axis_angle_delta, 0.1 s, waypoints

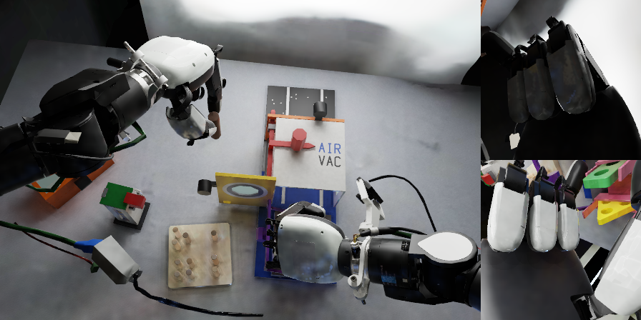R 346 -53 66, -3 -1 -100, 9 -100 0, 45, tips 46 106 69, 49 36 75, 28 75 5, 41 72 -10, 52 72 -28. L 451 125 202, -2 -76 -65, 100 -4 1, 15, tips 36 -91 71, 37 -50 73, 22 -73 10, 36 -72 -4, 50 -71 -18. Camera 163 20 731, 40 9 -91, 21 -98 0

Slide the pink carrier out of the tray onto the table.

right position: -0.2 0.1 -0.1; rotation: 0.75 0.34 0.56 0.9; gripper: 0.1; thumb: 0.0 -0.6 -0.1; index: 0.0 0.6 -0.1
left position: -0.1 -0.1 0.0; rotation: -0.48 -0.60 0.64 0.2; gripper: 0.0; thumb: 0.0 0.0 0.0; index: 0.0 0.0 0.0
